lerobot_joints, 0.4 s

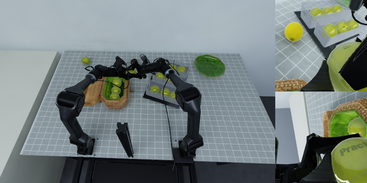R joints 22 121 -98 65 53 0, 423 50 199, 16 84 -52, -11 -51 -86, 61. L joints -13 103 -73 -71 43 77, 419 47 198, 38 -77 -52, -77 -57 28, 61. Camera -166 -21 934, 52 2 -86, 3 -100 -1
{"right_j1.pos": 21.7, "right_j2.pos": 120.6, "right_j3.pos": -98.1, "right_j4.pos": 64.6, "right_j5.pos": 52.8, "right_j6.pos": 0.1, "right_grip.pos": 62, "left_j1.pos": -13.4, "left_j2.pos": 103.0, "left_j3.pos": -73.5, "left_j4.pos": -71.5, "left_j5.pos": 43.3, "left_j6.pos": 76.8, "left_grip.pos": 61}

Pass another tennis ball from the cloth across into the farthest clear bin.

{"right_j1.pos": 21.7, "right_j2.pos": 120.6, "right_j3.pos": -98.2, "right_j4.pos": 64.6, "right_j5.pos": 52.9, "right_j6.pos": 0.1, "right_grip.pos": 30, "left_j1.pos": -13.3, "left_j2.pos": 103.0, "left_j3.pos": -73.5, "left_j4.pos": -71.5, "left_j5.pos": 43.2, "left_j6.pos": 76.8, "left_grip.pos": 92}
